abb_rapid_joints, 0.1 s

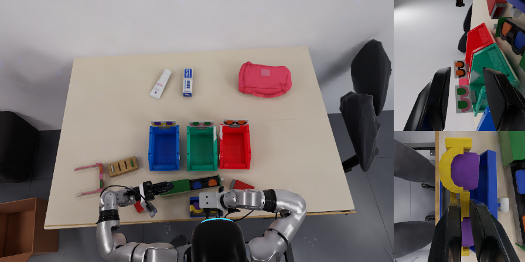R joints -70 -55 55 -43 72 67 11, 168 2 70, -3 57 -82, 100 4 -1, 9. L joints -22 60 -3 18 59 -82 28, 228 131 126, 25 -96 -8, -2 7 -100, 31. Camera 33 38 1035, 41 0 -91, 0 -100 0
T_ROB_R: MoveAbsJ [-69.8,-54.7,54.9,-42.5,71.6,67.2,11.5], vmax, fine, tool0;
T_ROB_R: g_MoveTo 8.7;
T_ROB_L: MoveAbsJ [-21.8,59.6,-3.3,17.6,59.2,-82.5,28.0], vmax, fine, tool0;
T_ROB_L: g_MoveTo 31.0;

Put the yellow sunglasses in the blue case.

T_ROB_R: MoveAbsJ [-68.2,-54.5,57.1,-42.1,68.1,65.7,12.1], vmax, fine, tool0;
T_ROB_R: g_MoveTo 0.0;
T_ROB_L: g_MoveTo 31.4;
